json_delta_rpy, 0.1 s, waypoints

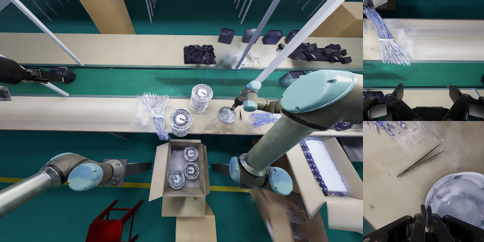R 534 -457 31, -2 1 -100, -76 64 2, 5. L 377 520 534, 48 0 -88, 0 100 0, 88. Camera 83 4 869, 36 0 -93, 2 -100 0

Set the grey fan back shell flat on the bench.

{"right": {"position": {"x": -0.4, "y": 0.3, "z": -0.8}, "rotation": {"roll": 0.0, "pitch": 0.2, "yaw": -0.3}, "grip": 0.35}, "left": {"position": {"x": 0.0, "y": 0.0, "z": 0.1}}}
